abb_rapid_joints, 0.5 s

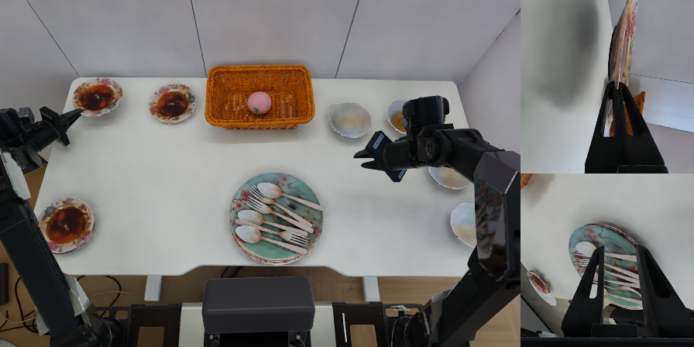R joints 4 111 -68 26 27 44, 366 -238 154, 33 46 -83, -48 -68 -56, 27. L joints 30 158 -95 -32 -57 -65, 566 494 58, 82 -50 -28, 24 -14 96, 2. Camera 2 -2 856, 43 -1 -90, -1 -100 0
T_ROB_R: MoveAbsJ [3.8,110.6,-68.1,25.6,26.6,44.4], vmax, fine, tool0;
T_ROB_R: g_MoveTo 27.1;
T_ROB_L: MoveAbsJ [29.7,157.7,-95.4,-31.6,-56.9,-64.9], vmax, fine, tool0;
T_ROB_L: g_MoveTo 2.1;

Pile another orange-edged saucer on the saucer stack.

T_ROB_R: g_MoveTo 27.9;
T_ROB_L: MoveAbsJ [38.8,145.7,-76.3,-24.9,-71.3,-47.9], vmax, fine, tool0;
T_ROB_L: g_MoveTo 0.0;
